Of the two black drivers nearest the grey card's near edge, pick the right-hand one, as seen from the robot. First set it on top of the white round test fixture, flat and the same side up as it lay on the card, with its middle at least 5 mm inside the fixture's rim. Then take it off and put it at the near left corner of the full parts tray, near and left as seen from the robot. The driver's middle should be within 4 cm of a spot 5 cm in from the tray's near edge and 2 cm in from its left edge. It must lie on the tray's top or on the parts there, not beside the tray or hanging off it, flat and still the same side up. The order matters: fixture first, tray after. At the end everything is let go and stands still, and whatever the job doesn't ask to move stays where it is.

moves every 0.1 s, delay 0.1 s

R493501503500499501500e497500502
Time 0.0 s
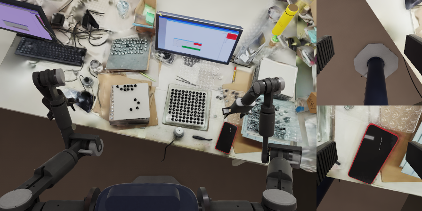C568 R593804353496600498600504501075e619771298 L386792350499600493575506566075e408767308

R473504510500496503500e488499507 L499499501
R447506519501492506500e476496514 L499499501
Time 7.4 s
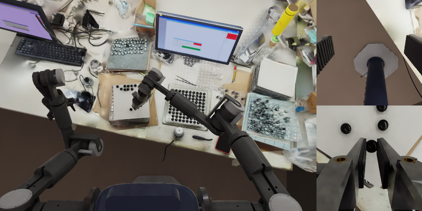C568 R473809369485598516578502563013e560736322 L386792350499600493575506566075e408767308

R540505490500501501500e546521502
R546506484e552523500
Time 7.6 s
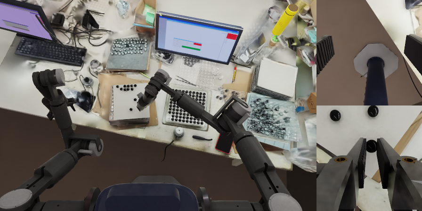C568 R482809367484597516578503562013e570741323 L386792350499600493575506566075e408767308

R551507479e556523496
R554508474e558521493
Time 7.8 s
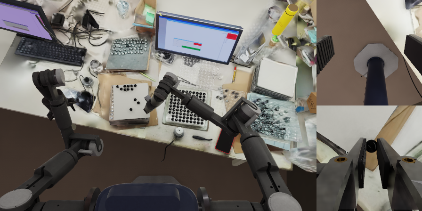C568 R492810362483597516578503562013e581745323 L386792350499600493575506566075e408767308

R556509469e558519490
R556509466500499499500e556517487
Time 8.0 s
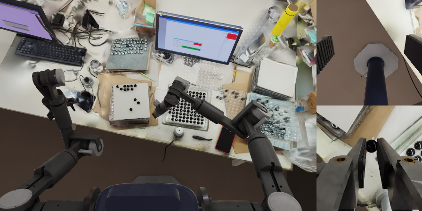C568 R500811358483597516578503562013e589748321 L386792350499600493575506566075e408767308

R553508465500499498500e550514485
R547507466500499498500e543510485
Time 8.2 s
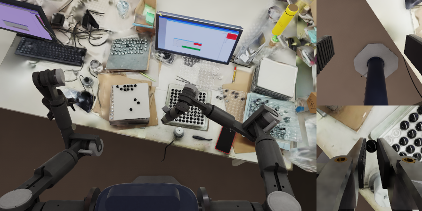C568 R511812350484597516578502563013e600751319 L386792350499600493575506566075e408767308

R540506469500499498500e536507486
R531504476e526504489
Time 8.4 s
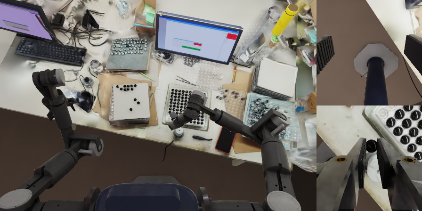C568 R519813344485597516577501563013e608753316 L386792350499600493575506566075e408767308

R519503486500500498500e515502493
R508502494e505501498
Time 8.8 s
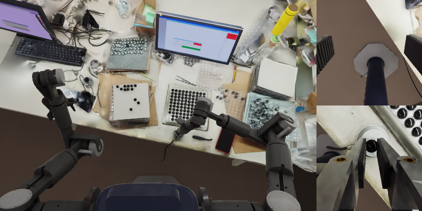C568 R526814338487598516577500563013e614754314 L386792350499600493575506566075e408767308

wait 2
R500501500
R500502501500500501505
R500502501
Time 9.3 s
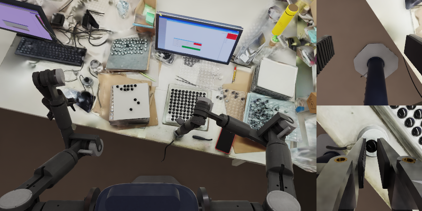C568 R526814338487598516577500563013e614754314 L386792350499600493575506566075e408767308

R501503501e504491504
R501503501e504489506
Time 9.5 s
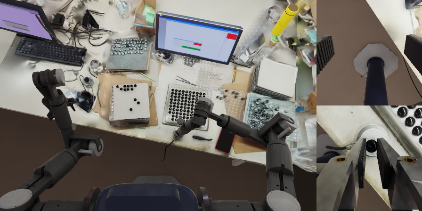C568 R526815338486598516577501563013e615754314 L386792350499600493575506566075e408767308

R503502503
R501502502
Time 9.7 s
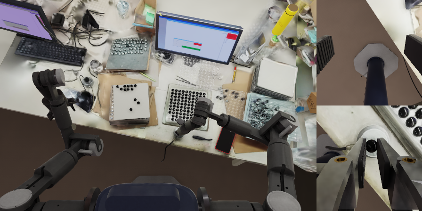C568 R526816338486598516577500564013e616752314 L386792350499600493575506566075e408767308

R500502501
R500502500e502492504
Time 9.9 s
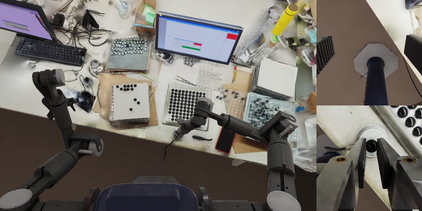C568 R526816339486598516577500563013e616752315 L386792350499600493575506566075e408767308

R501502500e503490505
R502501502
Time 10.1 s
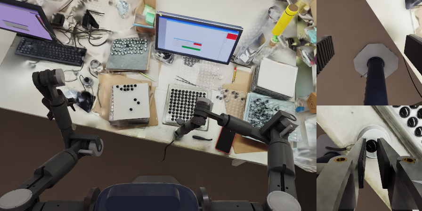C568 R526816339486598516577501564013e616750315 L386792350499600493575506566075e408767308

R501502501
R500503500
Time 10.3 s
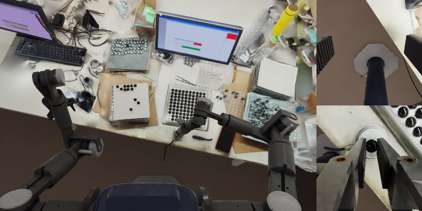C568 R526817339486598516577500564013e617750315 L386792350499600493575506566075e408767308

R500503500e501492504
R500503500e502489505
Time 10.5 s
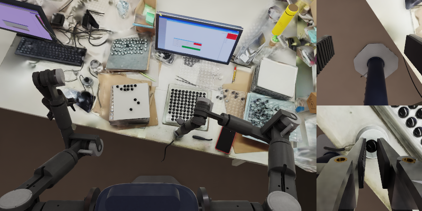C568 R526817338486598516577501564013e617749316 L386792350499600493575506566075e408767308

R502502502
R501502501
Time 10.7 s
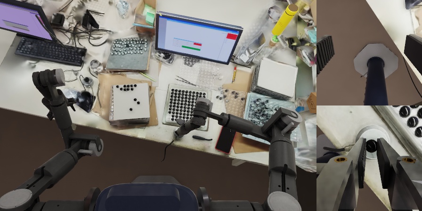C568 R526818339486598516577500564013e617747317 L386792350499600493575506566075e408767308

R500502500
R500500500
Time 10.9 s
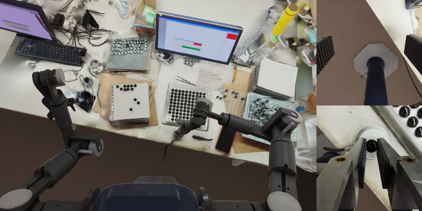C568 R526818339486598516577501564013e617747317 L386792350499600493575506566075e408767308

R500500500
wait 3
R500499500
R500499500500500500520
R500500500500500500520
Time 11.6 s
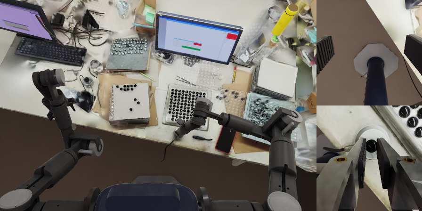C568 R526818339486598516577501564016e617747317 L386792350499600493575506566075e408767308

R500500500500500500515
hold
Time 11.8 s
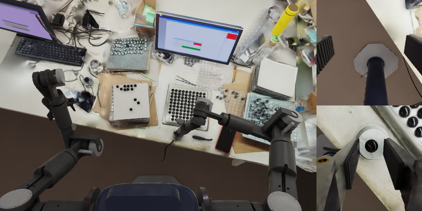C568 R526818339486598516577501564031e617747317 L386792350499600493575506566075e408767308

hold
hold
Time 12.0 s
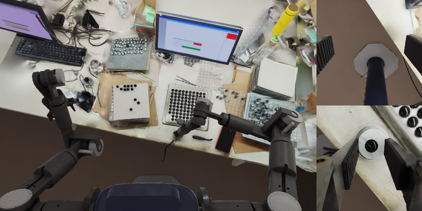C568 R526818339486598516577501564031e617747317 L386792350499600493575506566075e408767308

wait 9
R500500500500500500478
R500500500500500500478
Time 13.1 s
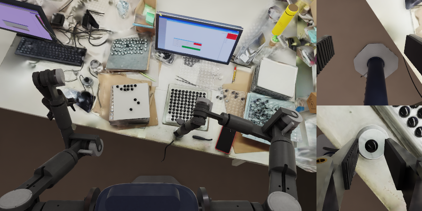C568 R526818339486598516577501564027e617747317 L386792350499600493575506566075e408767308

R500500500500500500486
hold
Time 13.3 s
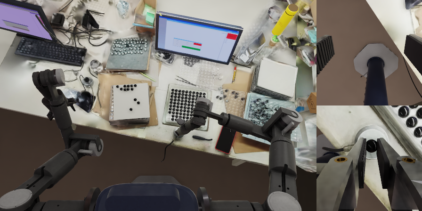C568 R526818339486598516577500564012e617747317 L386792350499600493575506566075e408767308

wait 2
R500495500500500500506
R500490500
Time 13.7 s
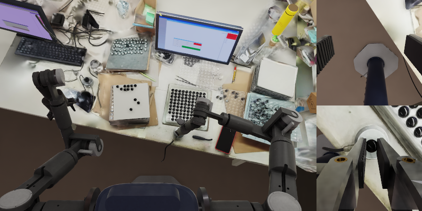C568 R526818339486598516577500563012e617747317 L386792350499600493575506566075e408767308

R500484501
R500479501
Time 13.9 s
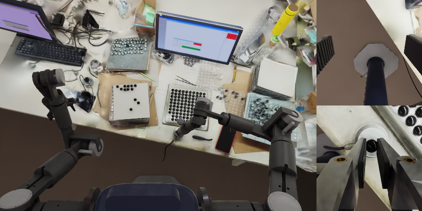C568 R527816338487598516577500563012e617746317 L386792350499600493575506566075e408767308

R499486502e501484507
R499496502e502489505
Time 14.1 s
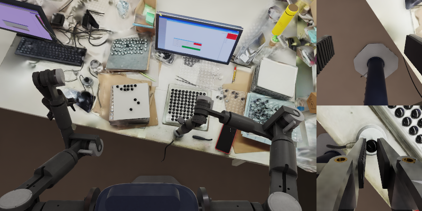C568 R527812339486598516577501563013e617744318 L386792350499600493575506566075e408767308

R502499501
hold
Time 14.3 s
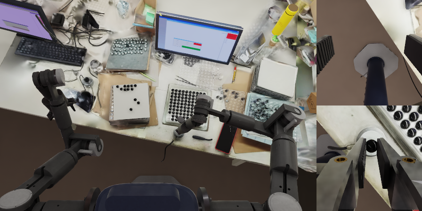C568 R527811339486598516577500563013e617742319 L386792350499600493575506566075e408767308

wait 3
R496502506e496501501
R487508521e487505502
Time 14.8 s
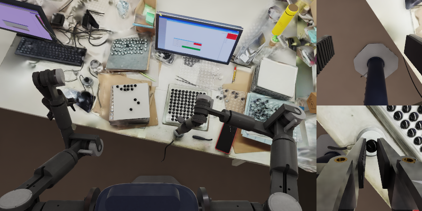C568 R526811340487598516577500563013e616742320 L386792350499600493575506566075e408767308

R478514537e477508504
R474520544e470510504
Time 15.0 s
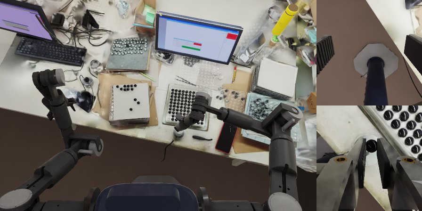C568 R524813345487598516577500564013e614742320 L386792350499600493575506566075e408767308

R476523543e469511503
R481522534e473509501
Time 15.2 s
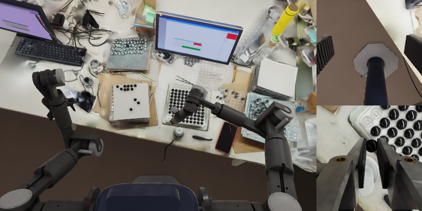C568 R518819357487598516577500564013e607745321 L386792350499600493575506566075e408767308

R488515520e482506501
R495507506e491503500
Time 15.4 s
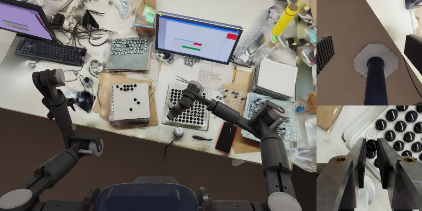C568 R516822361487598516577500563013e603746321 L386792350499600493575506566075e408767308

R499502500
hold
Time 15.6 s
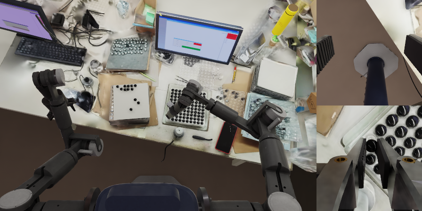C568 R515823362487598516577500563013e602746321 L386792350499600493575506566075e408767308

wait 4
R499501501
R499501501
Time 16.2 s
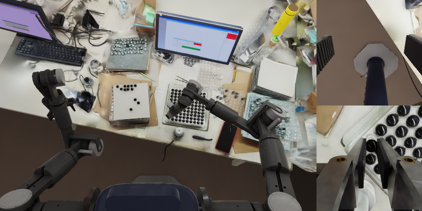C568 R515823362487598516577500563013e602747321 L386792350499600493575506566075e408767308

R499502501
R499502500
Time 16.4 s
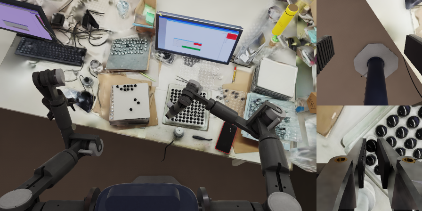C568 R515823362487598516577500563013e602747321 L386792350499600493575506566075e408767308

R499502500
R499502501
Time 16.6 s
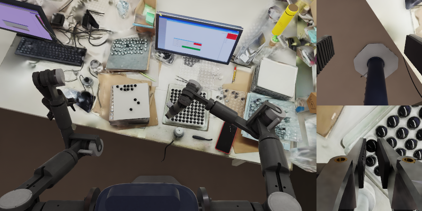C568 R514823363487598516577500563013e602747321 L386792350499600493575506566075e408767308

hold
R499502500
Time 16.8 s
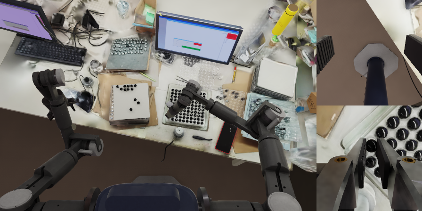C568 R514824363487598516577500563013e601747321 L386792350499600493575506566075e408767308

R499502500
R499502500
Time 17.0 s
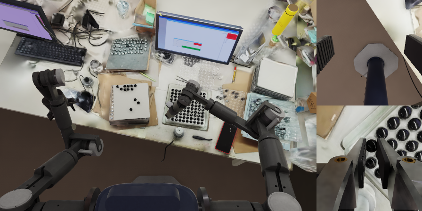C568 R514824363487598516577500563013e601747321 L386792350499600493575506566075e408767308

R499503500
R500502500
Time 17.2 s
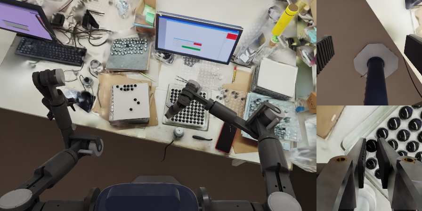C568 R514824363487598516577500563013e601747321 L386792350499600493575506566075e408767308

R500502500
R500502500
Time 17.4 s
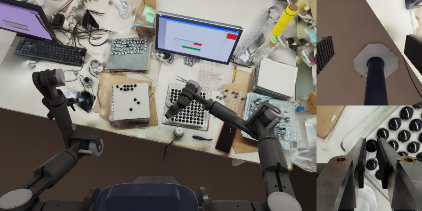C568 R514825363486598516577500563013e601747321 L386792350499600493575506566075e408767308

R500503500
R500503500
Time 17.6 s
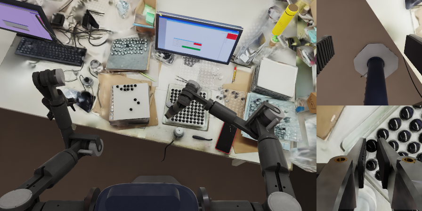C568 R514825363486598516577501563013e601748321 L386792350499600493575506566075e408767308

R500503499
R500502499
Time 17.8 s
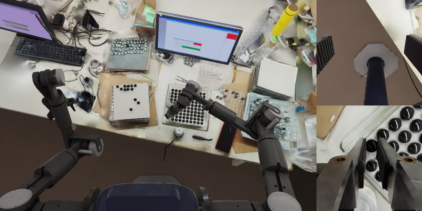C568 R514826363486598516578501563013e601748321 L386792350499600493575506566075e408767308

R500502500
R500503500
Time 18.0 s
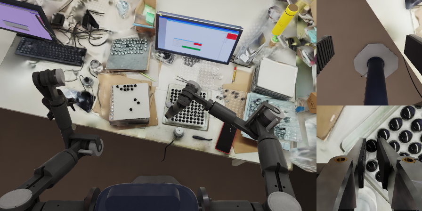C568 R514826363486598516578501563013e601748321 L386792350499600493575506566075e408767308

R500503500
R500500500
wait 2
R500499500
R501498500
hold
R500499500500500500517
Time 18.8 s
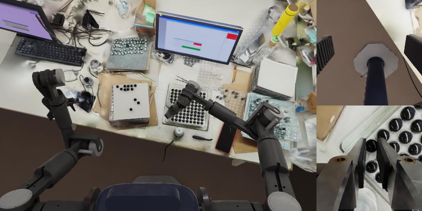C568 R513826363486598516577501563013e601748320 L386792350499600493575506566075e408767308

R500500500500500500517
R500500500500500500513
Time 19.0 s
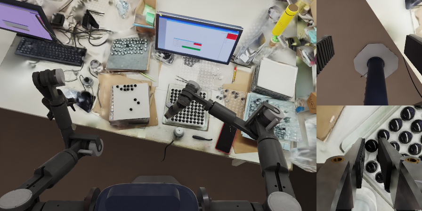C568 R513826363486598516577501563021e601748320 L386792350499600493575506566075e408767308

hold
hold
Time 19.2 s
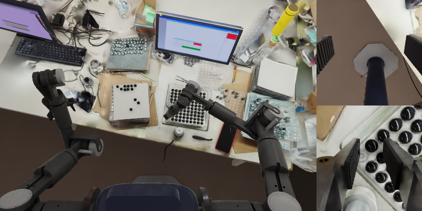C568 R513826363486598516577501563028e601748320 L386792350499600493575506566075e408767308

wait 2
R500493500
R500486500
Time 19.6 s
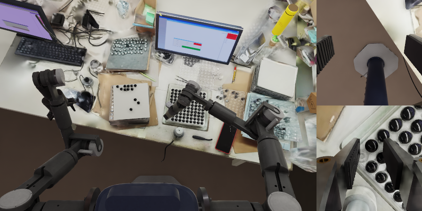C568 R513826363486598516577501563028e601748321 L386792350499600493575506566075e408767308

R500469501500500500540
R499455501500500500540
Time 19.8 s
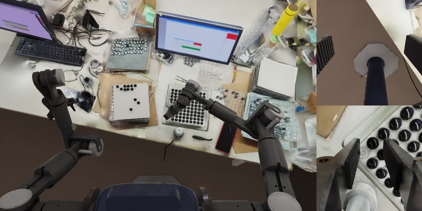C568 R514820362487598515577501564039e600745322 L386792350499600493575506566075e408767308

R499452503501500501536
R499455503501500501516
